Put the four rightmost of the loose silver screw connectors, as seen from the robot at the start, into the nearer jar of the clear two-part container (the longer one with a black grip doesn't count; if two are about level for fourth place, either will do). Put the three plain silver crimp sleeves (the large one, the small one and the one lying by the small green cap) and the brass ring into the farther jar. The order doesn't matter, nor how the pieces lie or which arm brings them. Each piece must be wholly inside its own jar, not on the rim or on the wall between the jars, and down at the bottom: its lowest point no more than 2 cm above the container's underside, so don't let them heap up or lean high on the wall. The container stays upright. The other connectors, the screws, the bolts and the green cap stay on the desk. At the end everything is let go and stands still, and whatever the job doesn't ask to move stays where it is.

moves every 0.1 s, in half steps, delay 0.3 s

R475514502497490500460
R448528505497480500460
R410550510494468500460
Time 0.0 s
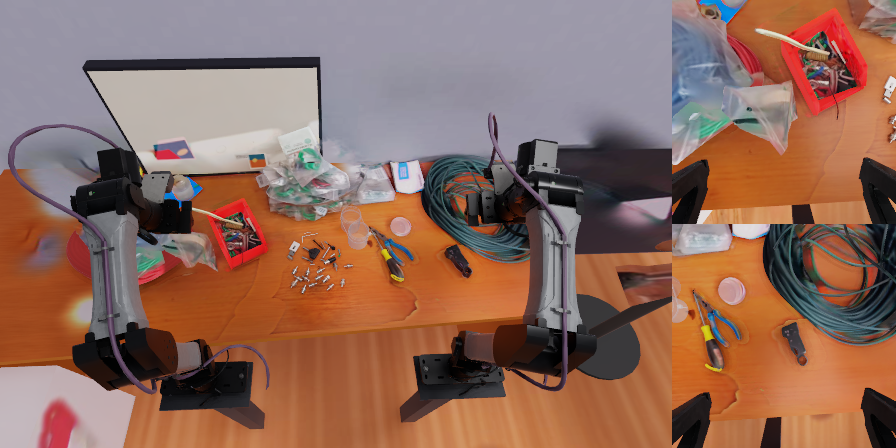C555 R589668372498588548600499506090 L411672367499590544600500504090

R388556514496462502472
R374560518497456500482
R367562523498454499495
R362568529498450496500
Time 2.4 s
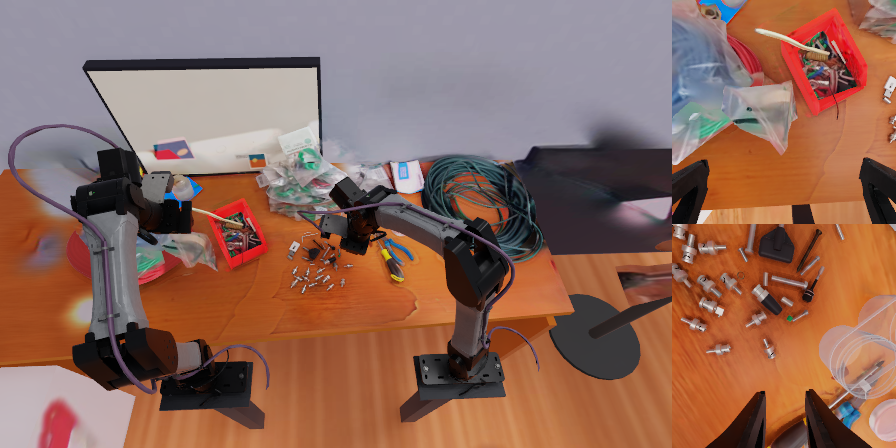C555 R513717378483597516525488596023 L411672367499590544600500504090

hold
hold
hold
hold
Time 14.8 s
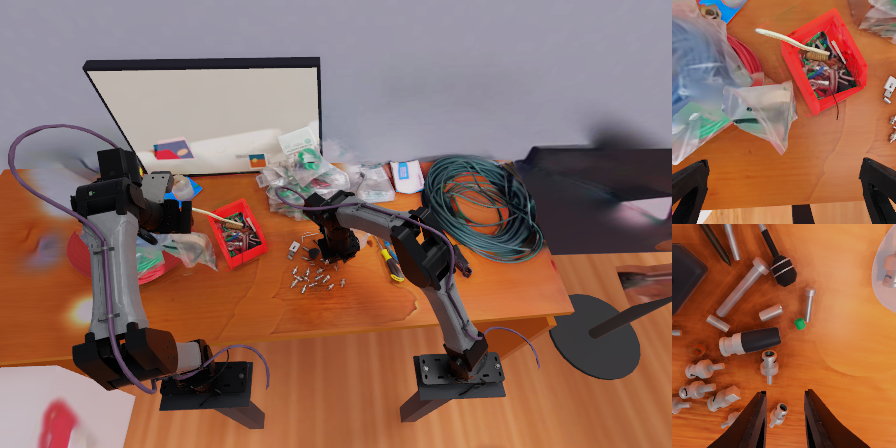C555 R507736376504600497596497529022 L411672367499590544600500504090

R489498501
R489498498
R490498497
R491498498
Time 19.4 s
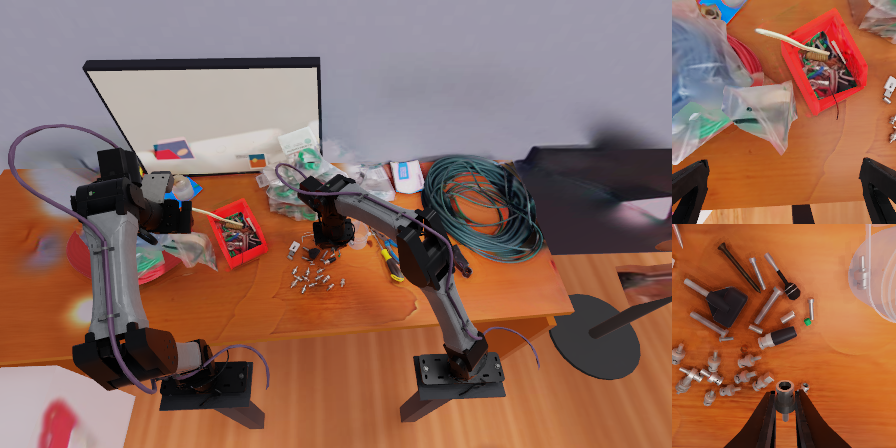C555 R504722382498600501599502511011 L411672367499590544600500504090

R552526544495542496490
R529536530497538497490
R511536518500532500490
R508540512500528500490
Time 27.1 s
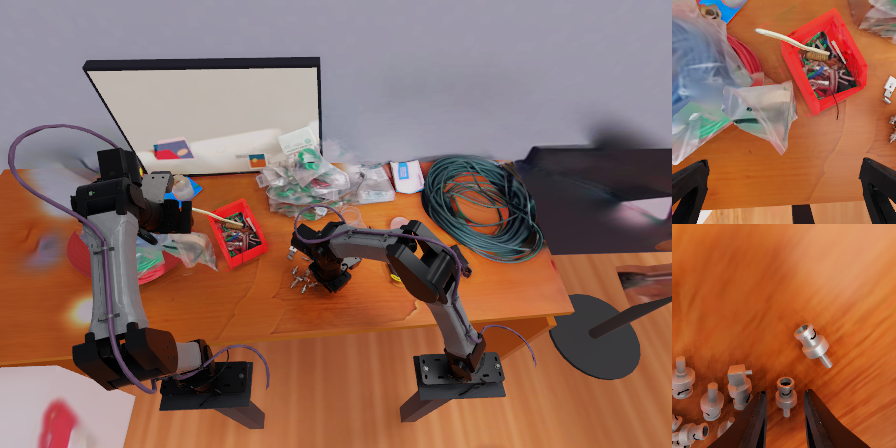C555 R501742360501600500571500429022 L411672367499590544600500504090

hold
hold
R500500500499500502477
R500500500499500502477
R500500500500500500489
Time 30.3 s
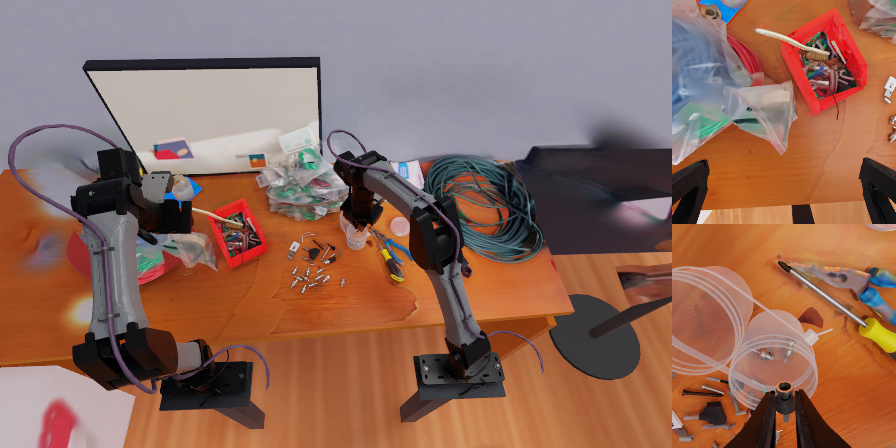C555 R522725398501600497585497447011 L411672367499590544600500504089

R492530512506496502490
R493516515506496502490
R494508510
R495504509
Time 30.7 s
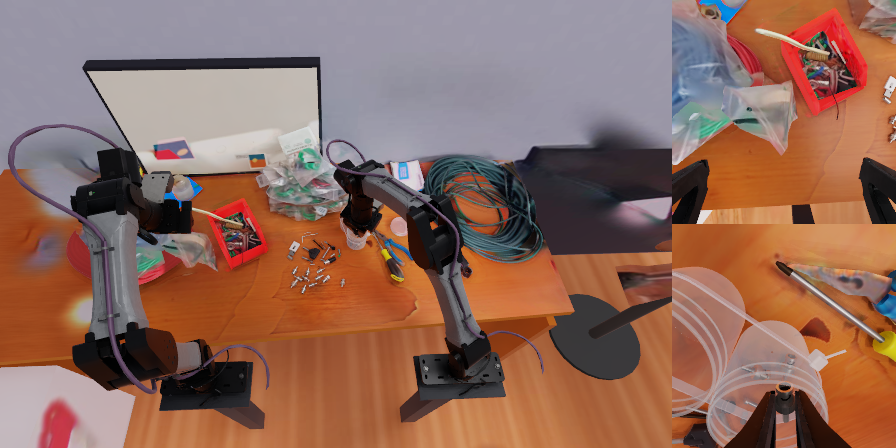C555 R522732398501600497585498447011 L411672367499590544600500504089

R498502506
R499502504
hold
hold
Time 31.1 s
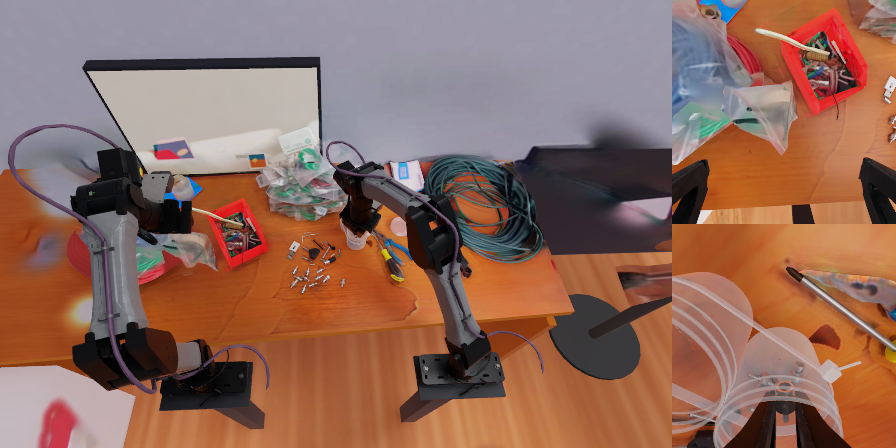C555 R522733398500600499585499447011 L411672367499590544600500504089

hold
hold
hold
hold
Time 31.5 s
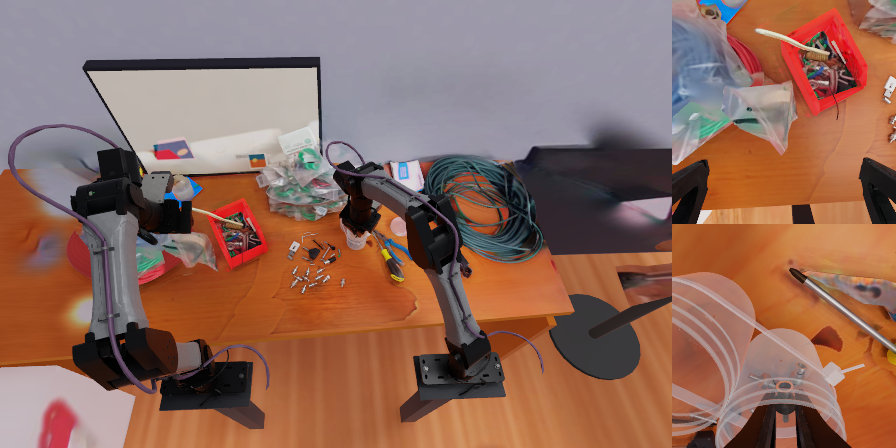C555 R521733399500600499586499448011 L411672367499590544600500504089

R500498500500500500514
hold
hold
R500498500500502500492
R500498500500502500492
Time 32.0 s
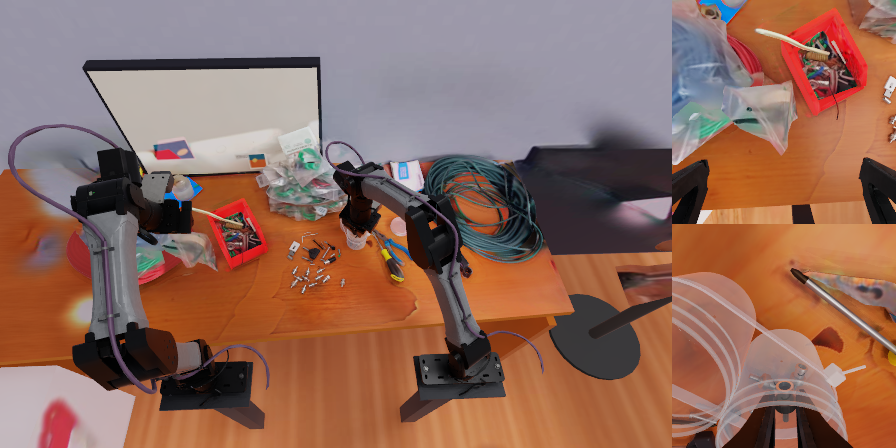C555 R521733399500600499586499449017 L411672367499590544600500504089

R500498500500502500495
hold
hold
hold
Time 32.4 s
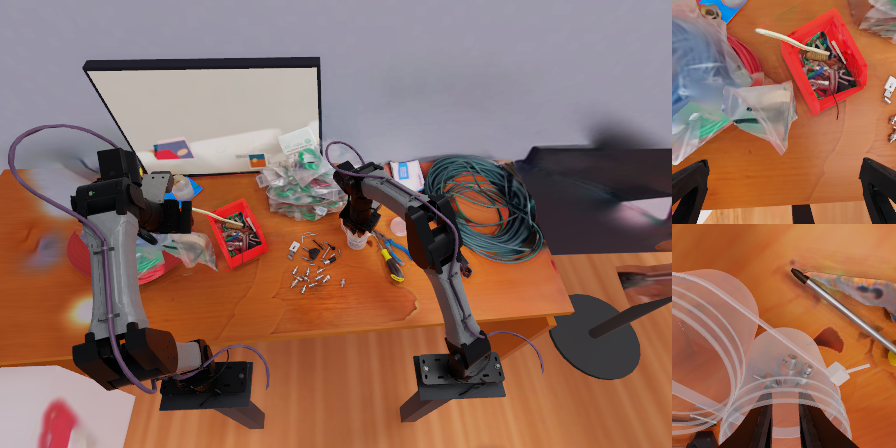C555 R521733399500600499586499449015 L411672367499590544600500504089

R500472500
R500446500
R497406492502496501500
R496380480500492500500
R486402427498486499507
R471426380498480499507
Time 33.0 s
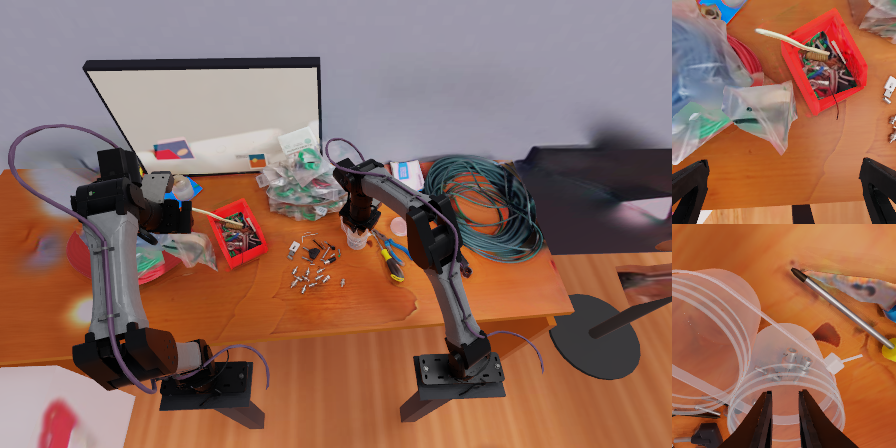C555 R521728400500600500586500449015 L411672367499590544600500504089

R464462342497474497505
R453476343502472501500
R455514380506476505500
R461546411509480508500
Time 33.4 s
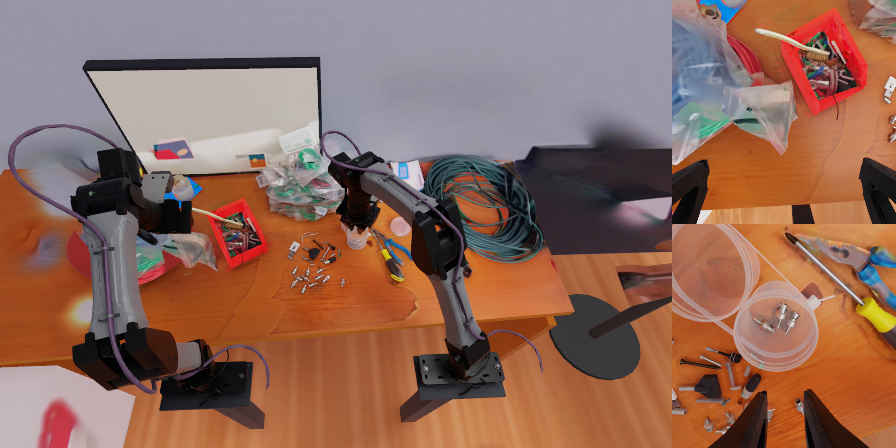C555 R518719389502600497589497455021 L411672367499590544600500504089

R468570451508482509500
R472576481509484511500
R472562502512486513500
R474556506511486512500
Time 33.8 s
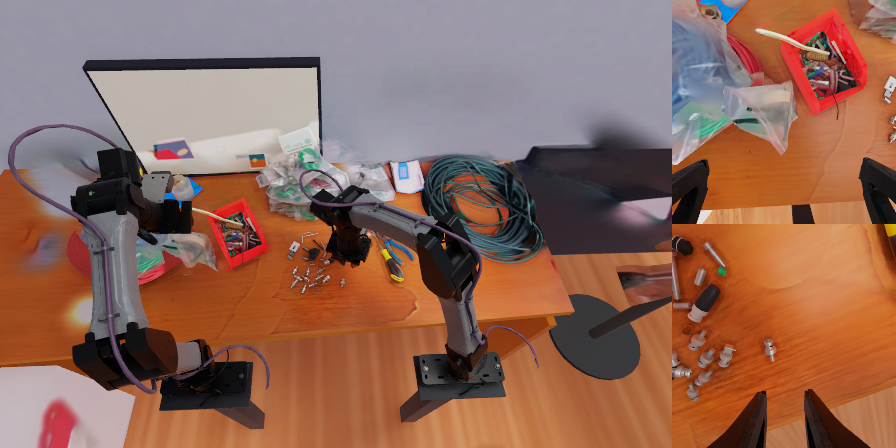C555 R513726364506600494596492472022 L411672367499590544600500504089

R476544506508488509500
R482536506505490507500
R489522504503494505500
R493512499503494503500
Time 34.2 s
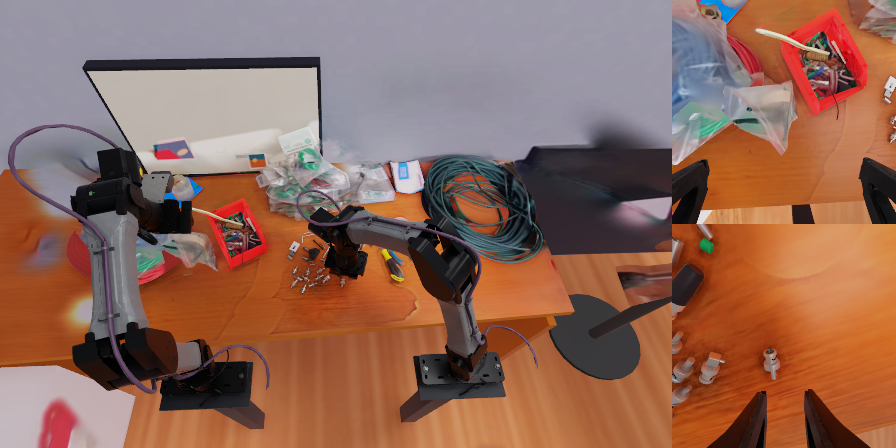C555 R511735363502600498597497476022 L411672367499590544600500504089

R495506496
R498504496
R500504494
R500504494
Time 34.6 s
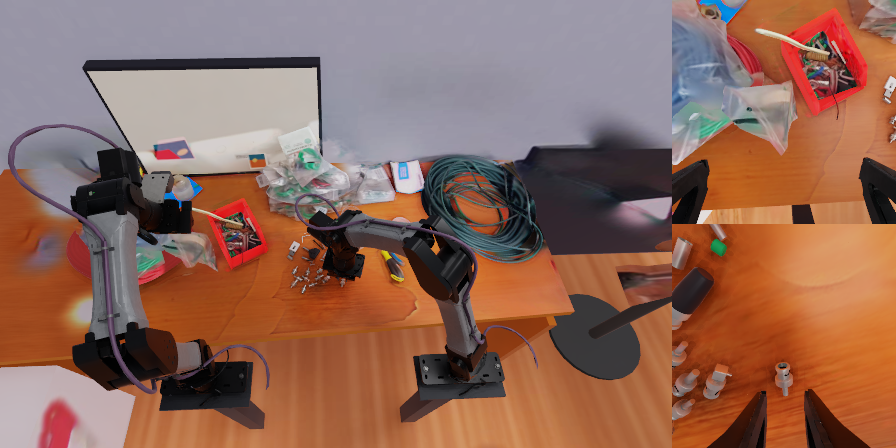C555 R510737364501600499597499477022 L411672367499590544600500504089

R501504496
hold
hold
hold
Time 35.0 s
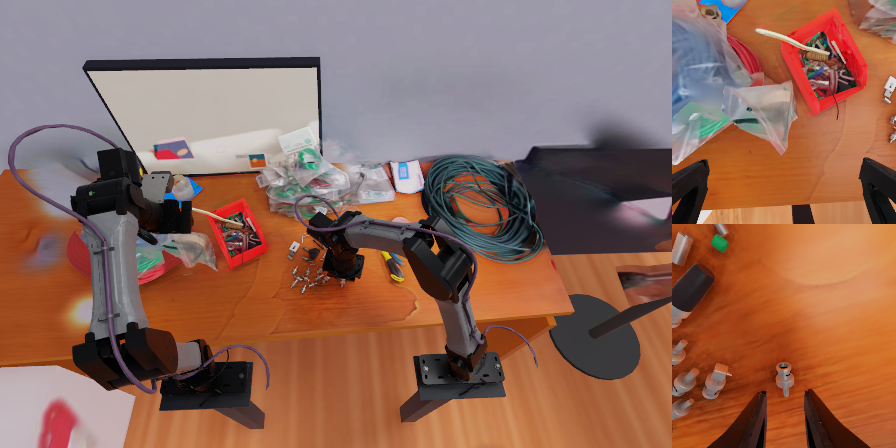C555 R510738364501600499597499478022 L411672367499590544600500504089

hold
hold
hold
R498506499500496500500
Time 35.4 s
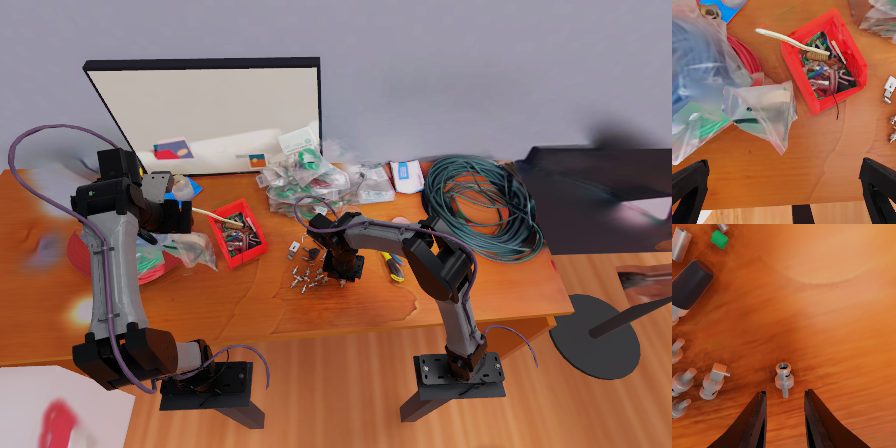C555 R510738364501600499598499479022 L411672367499590544600500504089

R498512499500494500500
R498518499500492500500
R498520499500490500500
R498518499500492500500
R497518500
R497522500
R498522499
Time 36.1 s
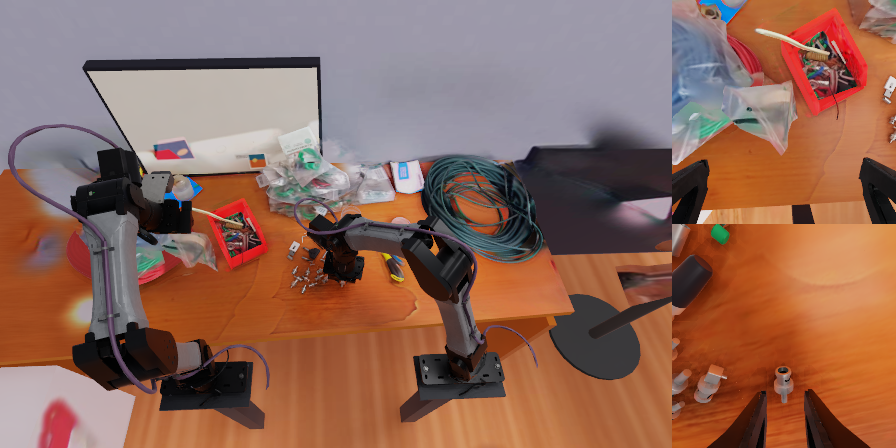C555 R510740363500600500599500483022 L411672367499590544600500504089

R498520499
R498514499
R497510500
R500508500
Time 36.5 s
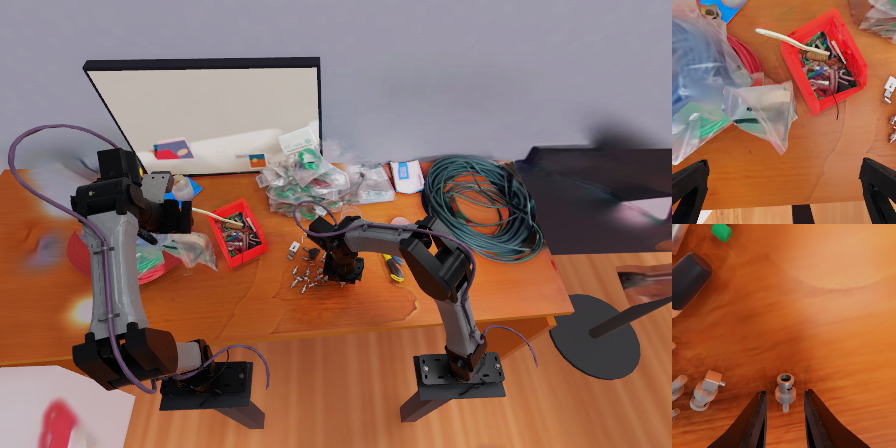C555 R510741364500600500599500484022 L411672367499590544600500504089

R500508500
R500508500
R500504500
hold
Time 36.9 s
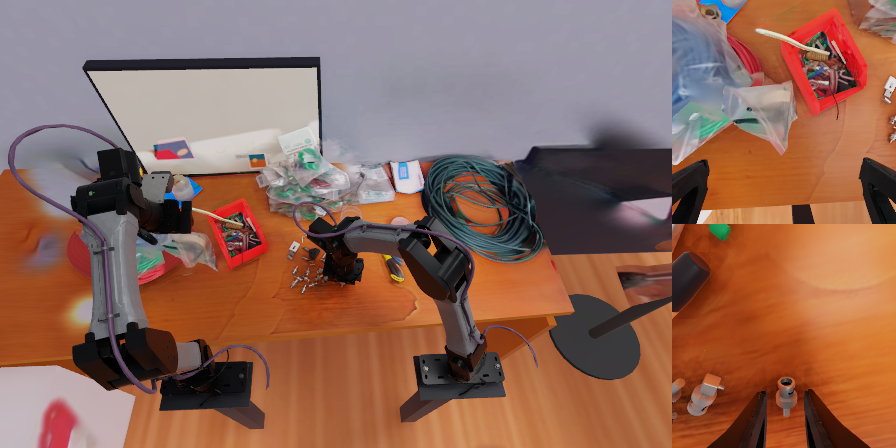C555 R509742364500600500599500484022 L411672367499590544600500504089

hold
hold
R499498502499500502477
R499498502499500502477
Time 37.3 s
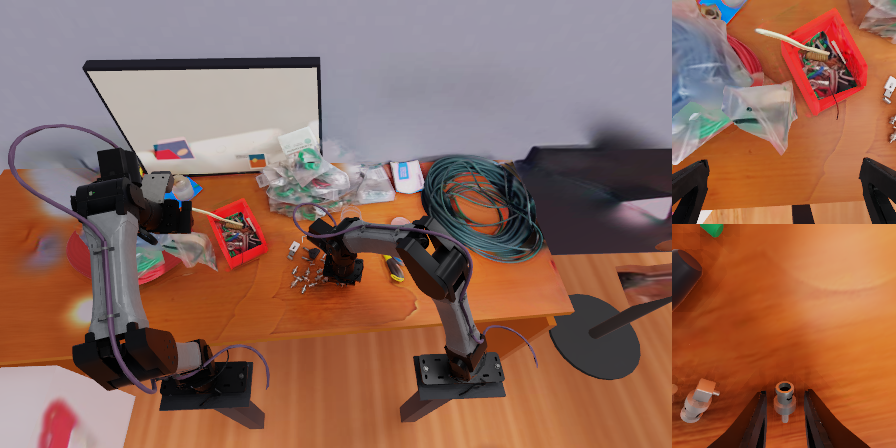C555 R510743363501600500599499484022 L411672367499590544600500504089

R499498502499500502489
R499498502500500500489
R499498502500500500489
hold
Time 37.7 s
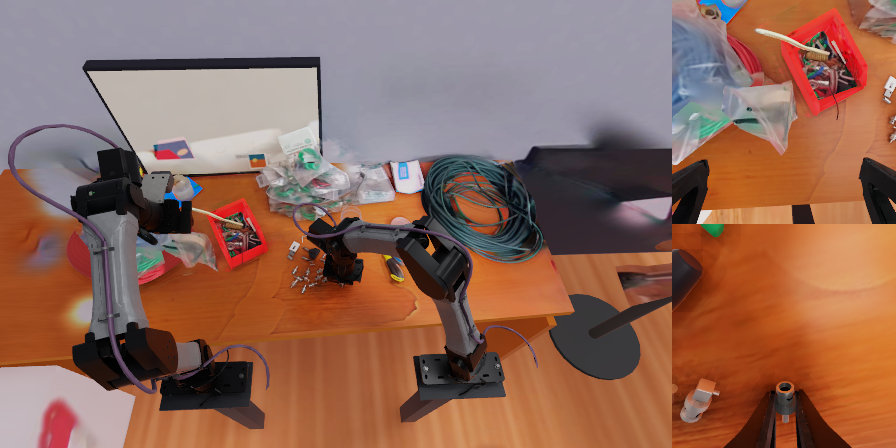C555 R509743363501600500599499485011 L411672367499590544600500504089

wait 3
R500466500
R500434500500498500490
R502386504500494503490
R505348507500490503490
R521340540500484503490
R539352568500480500490
R564408600497478497490
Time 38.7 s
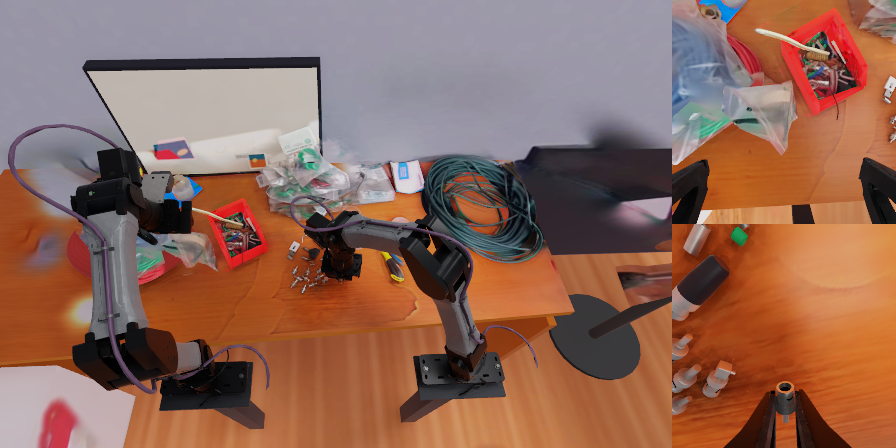C555 R508732365501600499599499487011 L411672367499590544600500504089

R578460612494474492490
R572510604489470488490
R558526592488466490490
R540532566492466493490
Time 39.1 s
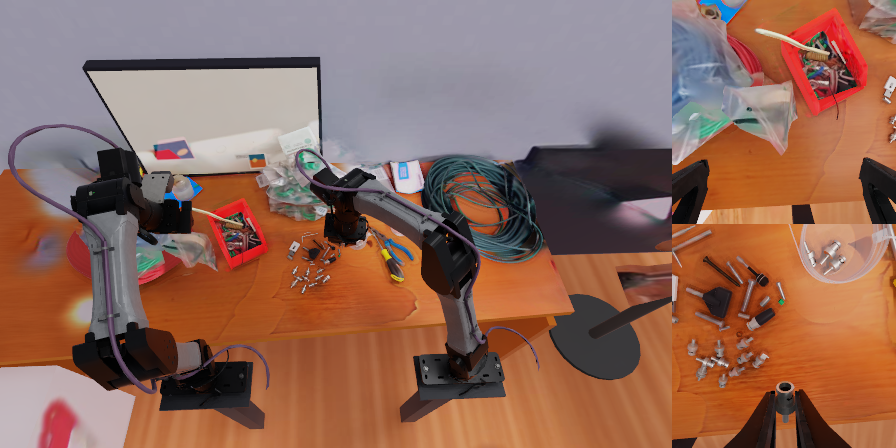C555 R512711383496600505600505494011 L411672367499590544600500504089

R529532549495468496490
R517540520497474497490
R505546510498480499490
R502550504500488500490
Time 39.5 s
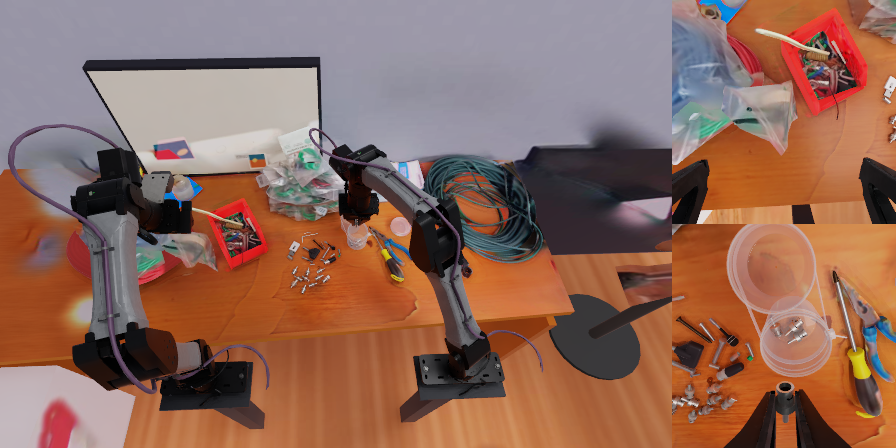C555 R520717398500600500600500507011 L411672367499590544600500504089

R502556504500492500490
R500558506
R499558507
R499552507
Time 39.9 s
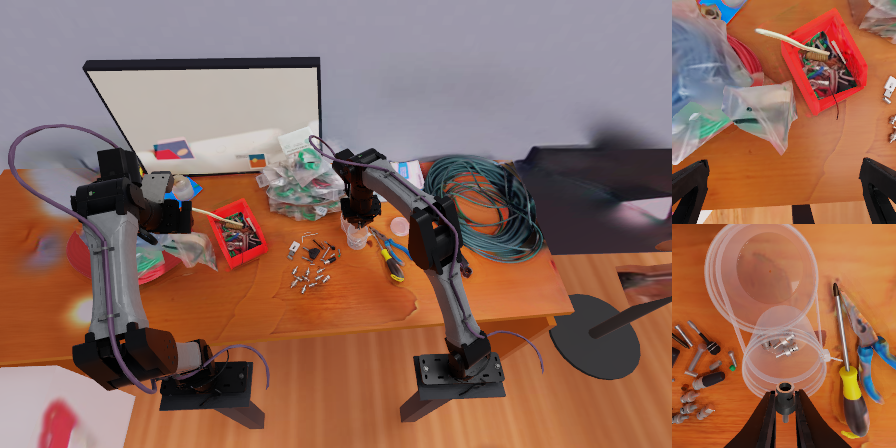C555 R521724398501600498599499515011 L411672367499590544600500504089

R499544507
R499530507
R499520504
R502514501
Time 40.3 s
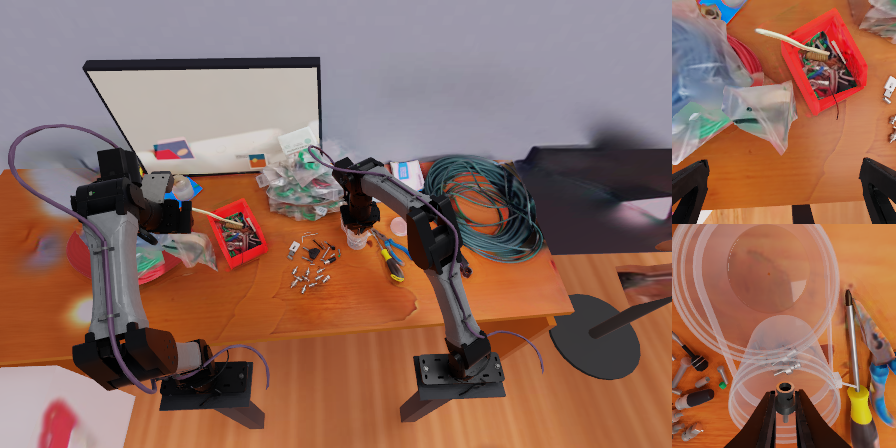C555 R521730398501600498599500516011 L411672367499590544600500504089

R503514500
R504514498
R505512497
R505512497
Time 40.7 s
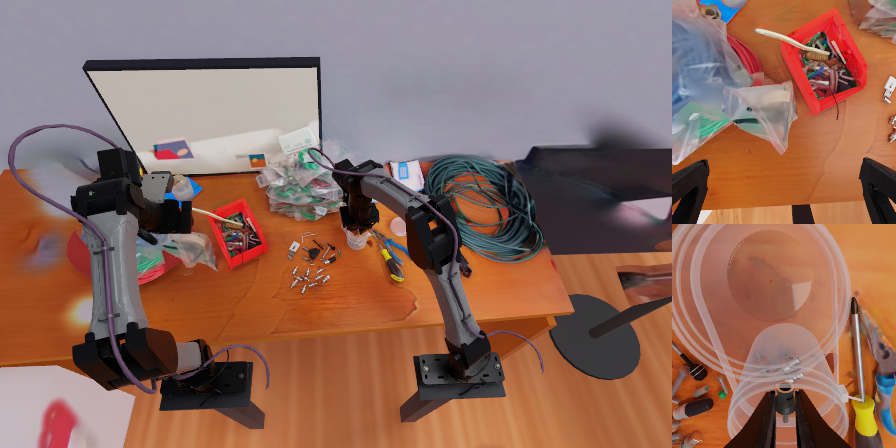C555 R521732399500600499599500516011 L411672367499590544600500504089

R504508498
R500502500
hold
hold
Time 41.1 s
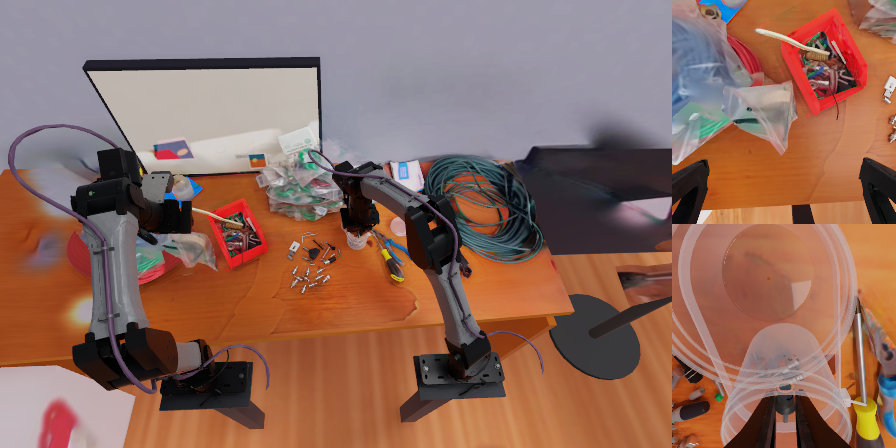C555 R521733398501600498599500516011 L411672367499590544600500504089

hold
R500500500500500500514
hold
hold
R500500500500500500492
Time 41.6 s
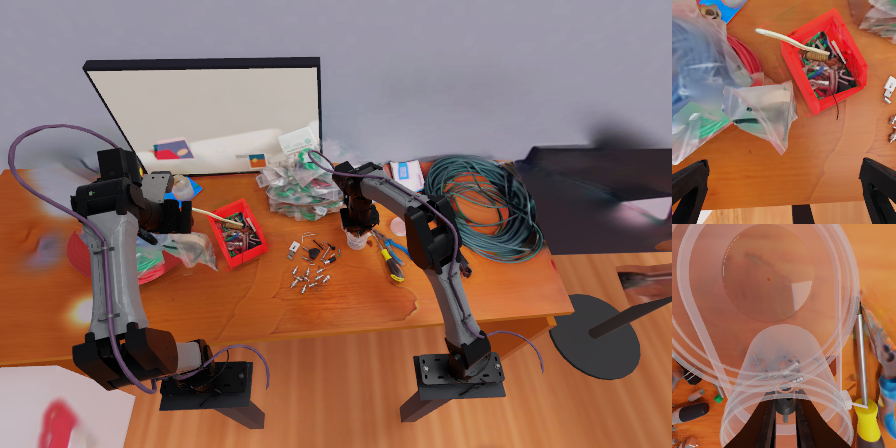C555 R521733398500600499599500516012 L411672367499590544600500504089

R500500500500500500492
R500500500500500500495
hold
hold
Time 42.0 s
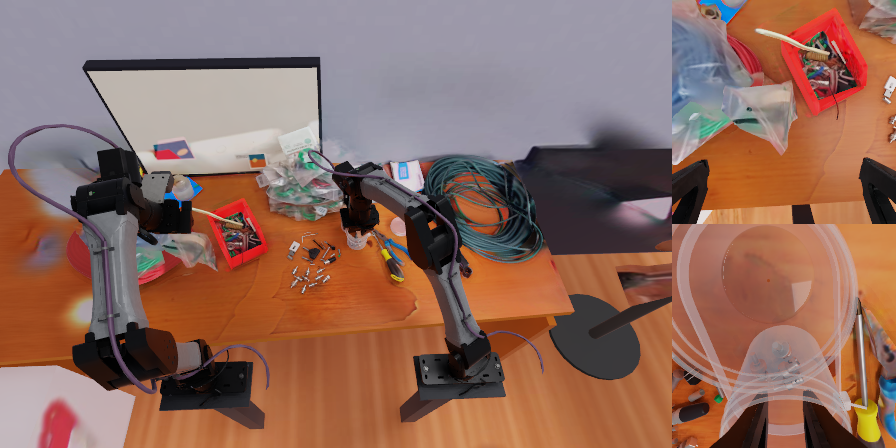C555 R521733398500600499599500516016 L411672367499590544600500504089

hold
R500474500
R500448500502500501500
R491406498503496503500
R482372493505492504500
R447388460505486504508
R415422424502480501508
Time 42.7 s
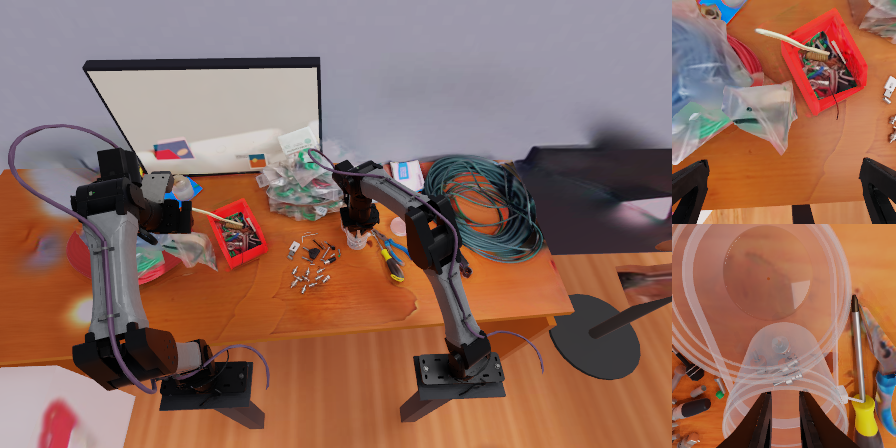C555 R521731398500600499599500516016 L411672367499590544600500504089

R390466392496476499505
R376478393499476502500
R396510419500480503494
R416544438499484502494
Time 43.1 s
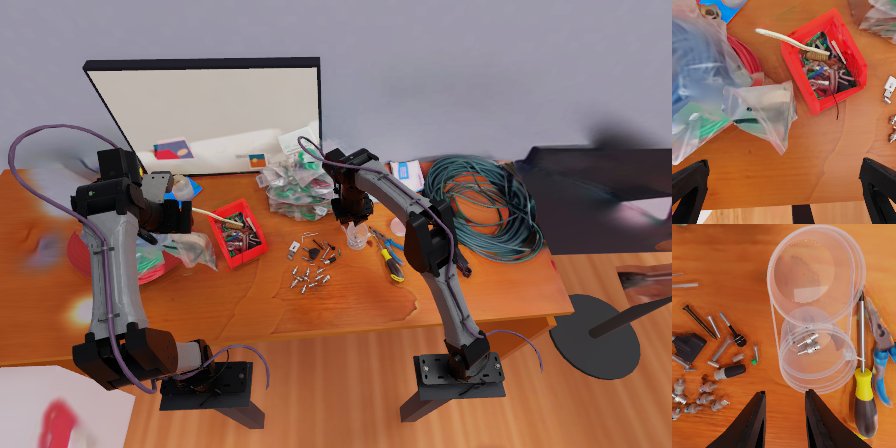C555 R509719391500600500596500528023 L411672367499590544600500504089

R448578463498486499500
R467596480498486499500
R481584492499488502500
R480566501502488504500
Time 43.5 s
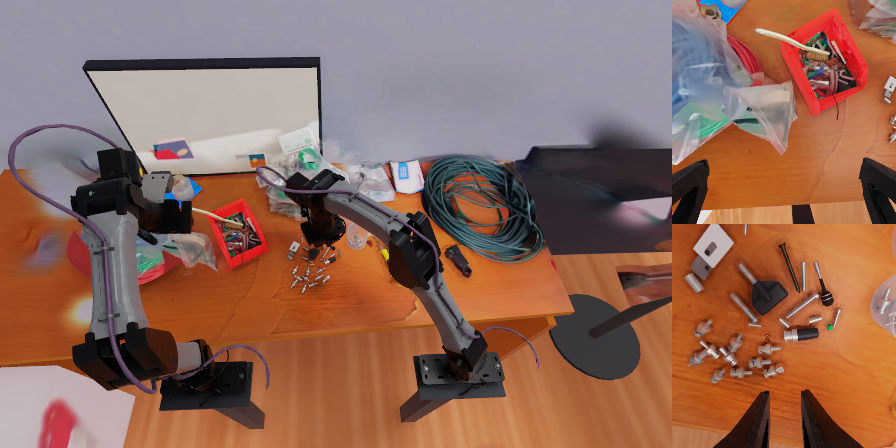C555 R494723378501600499591500541018 L411672367499590544600500504089

R479540506505492507500
R480528504505494507500
R484514500503496505500
R487506497
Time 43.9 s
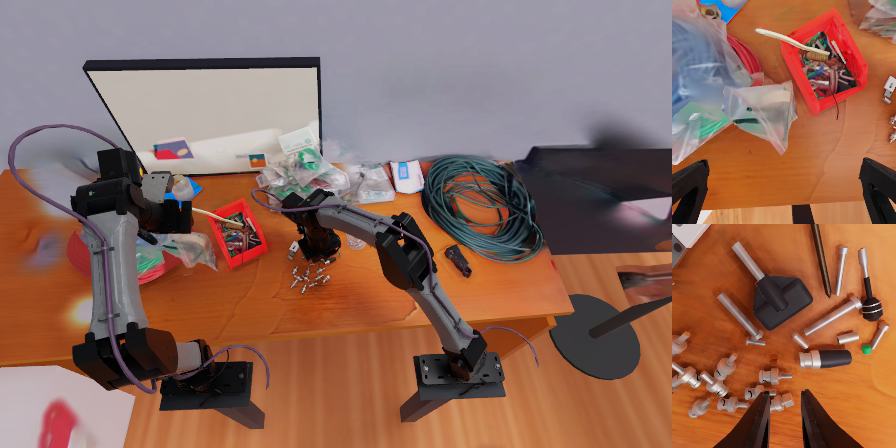C555 R494736377502600498589499545018 L411672367499590544600500504089

R490502497
R492502493
R494500492
R494500492
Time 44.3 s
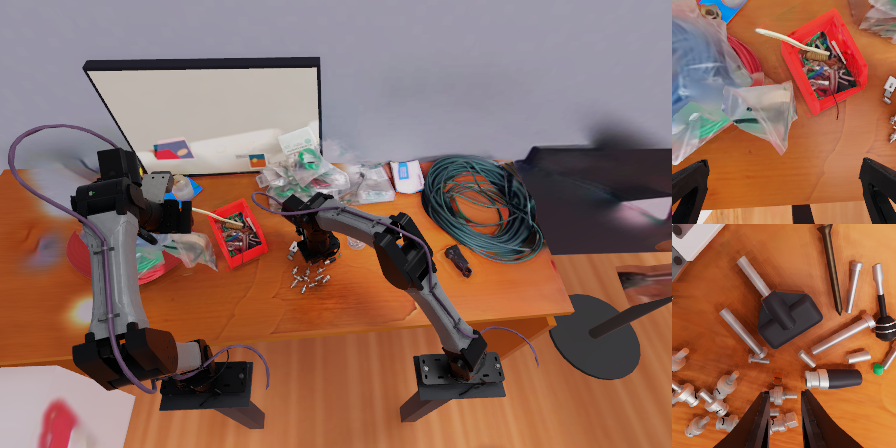C555 R493738377501600499589500546018 L411672367499590544600500504089

R495500493
R497500495
hold
hold
hold
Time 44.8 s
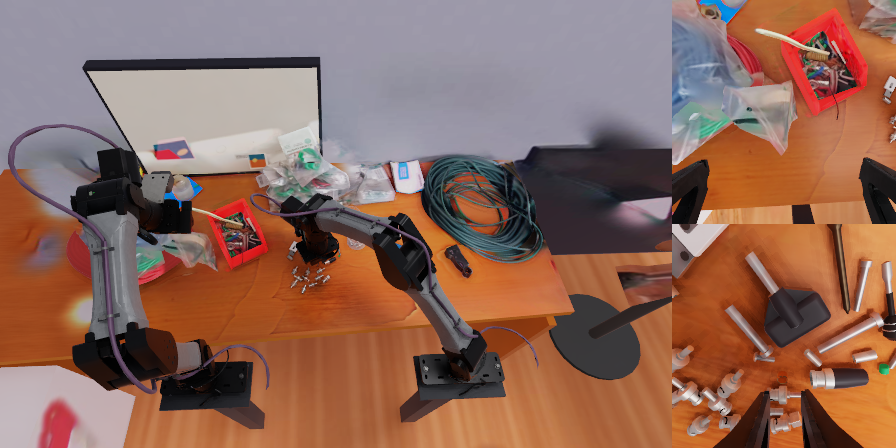C555 R492738377501600499588500547018 L411672367499590544600500504089

hold
R499508502
R497516500
R497522500
R497524500
R497520500
R497520500
R497520500
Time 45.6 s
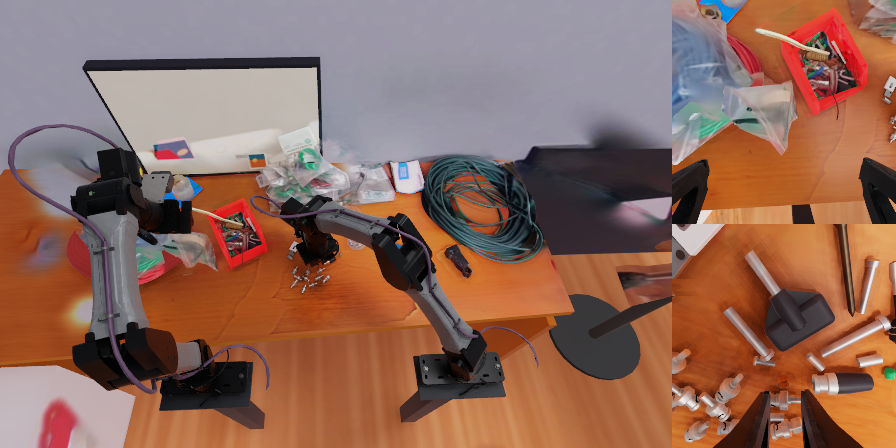C555 R492740377501600499588500547018 L411672367499590544600500504089

R498518499
R500516500
R499514502
R497510500
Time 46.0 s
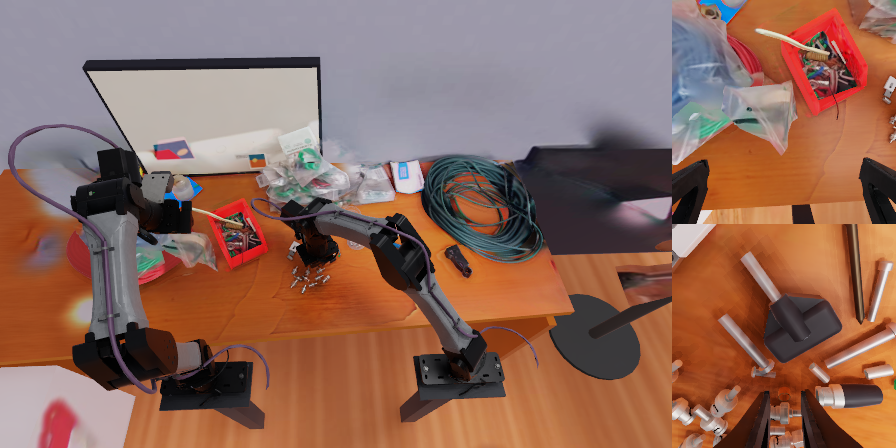C555 R492742377501600499588500547018 L411672367499590544600500504089

R500508500
R500506500
R500506500
R500506500
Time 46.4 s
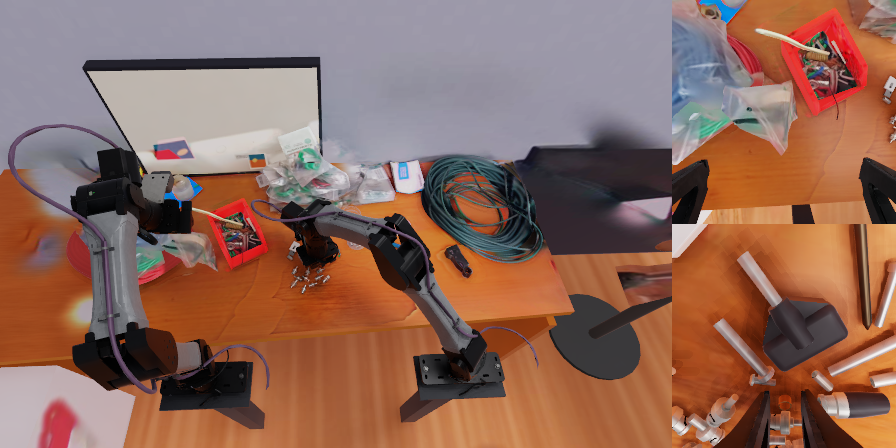C555 R492743377500600499588500547018 L411672367499590544600500504089

R500504500
R500504500
R500504500
R500504500498500499482
R500504500498500499482
R500504500498500499494
R499504502500500500494
R499504502500500500494
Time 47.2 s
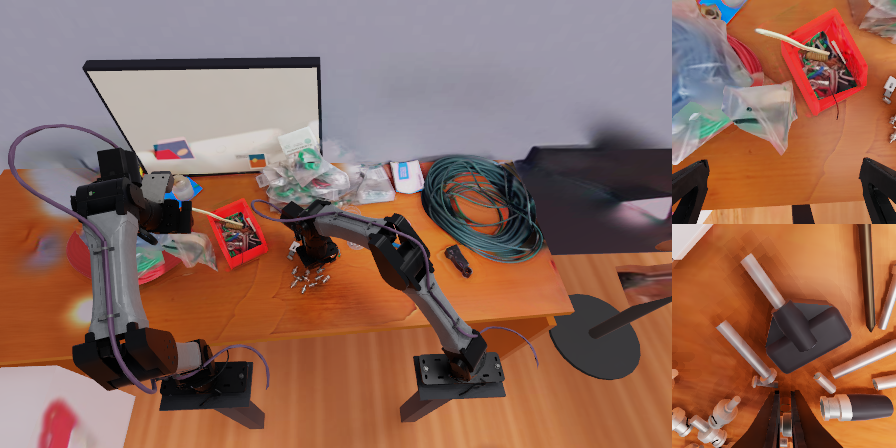C555 R491744377500600499588500547006 L411672367499590544600500504089

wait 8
R501472498500496500494
R501440498502492501494
R502390501505476504494
R502346504508460507494
R522324532511440509494
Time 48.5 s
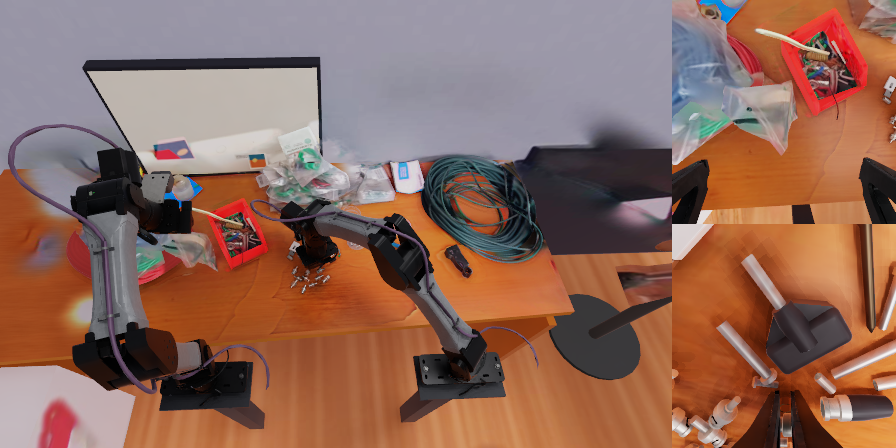C555 R491743377501600499588500548006 L411672367499590544600500504089

R545316555514426512494
R577352585516414509494
R605392611519408506494
R611430616523402501494
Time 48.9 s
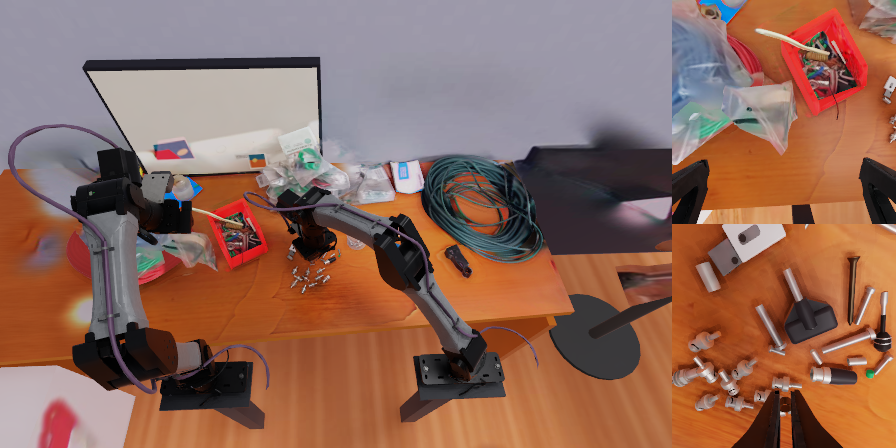C555 R490730379499600500576501564006 L411672367499590544600500504089

R599446614526394501494
R574454601528394501494
R558462595531394500494
R531484571530404499494
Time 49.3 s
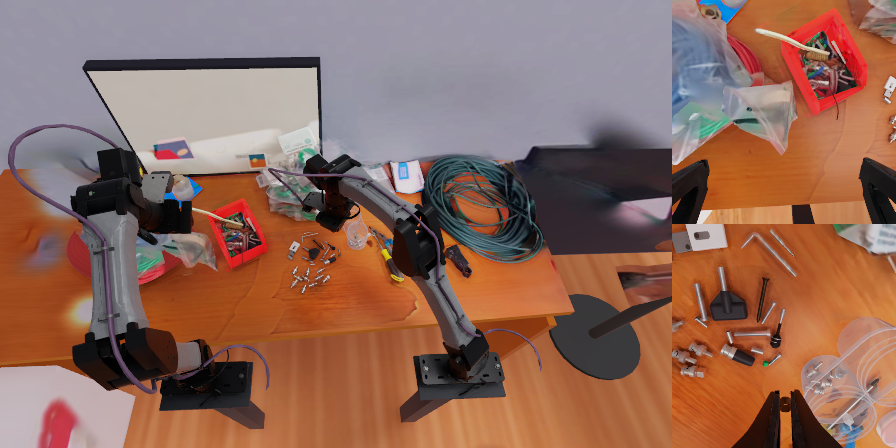C555 R508720398496600503540498591006 L411672367499590544600500504089

R516504556527412497494
R504520535520434496494
R498522524515452497494
R496524523513472500494
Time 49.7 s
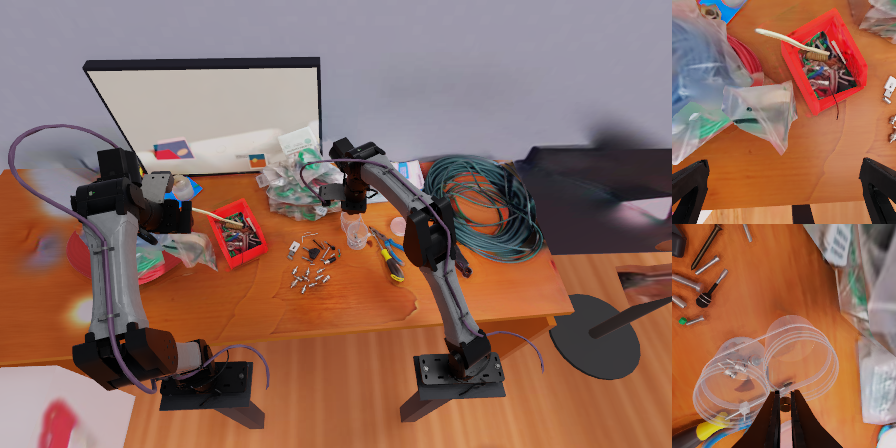C555 R516720409493599510500490600006 L411672367499590544600500504089

R499530520509486502494
R500532518509494502494
R498532517506498502494
R498522517507498504494
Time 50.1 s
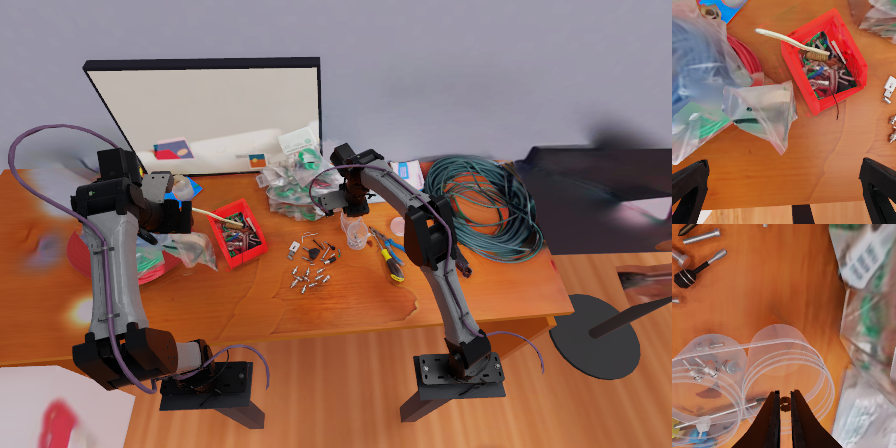C555 R515727411492599512476486596006 L411672367499590544600500504089

R498512517507500504494
R502500513506500502494
R502490510
R505486507
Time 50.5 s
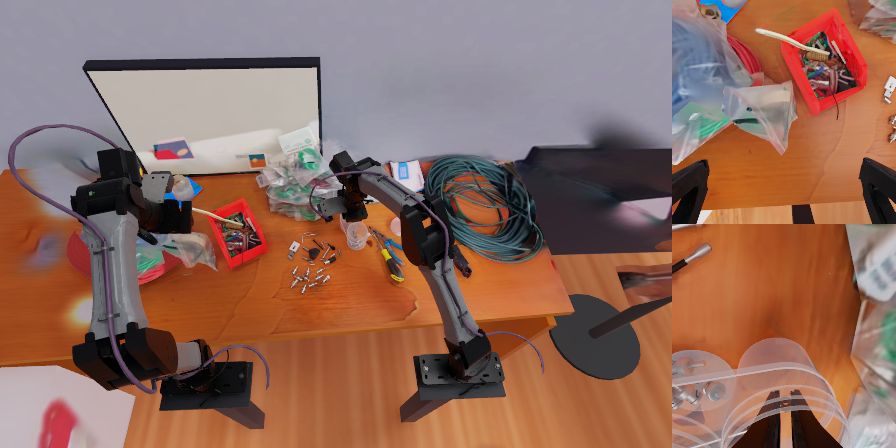C555 R514735413492599513474485595006 L411672367499590544600500504089

R506486505
R506486505
R506486505
R505486504
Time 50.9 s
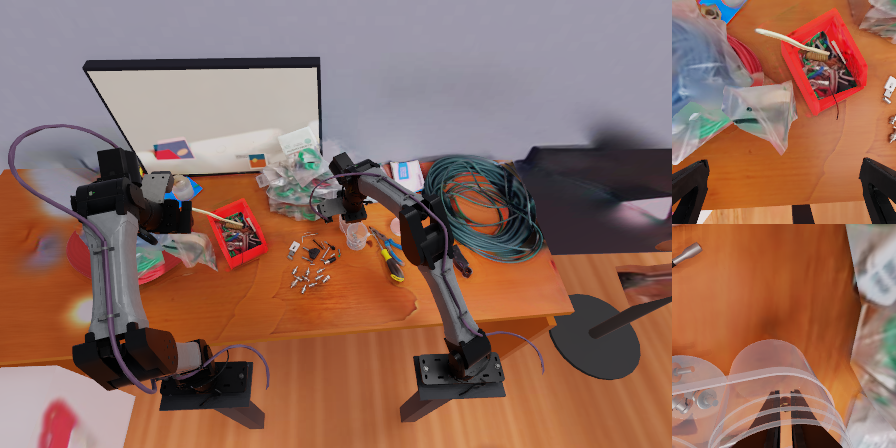C555 R514736413491599513474485595006 L411672367499590544600500504089

R503486503
R503486503
R502486501
R502486501
R502488501
R502488501
R502488501
R502488501
R502488501
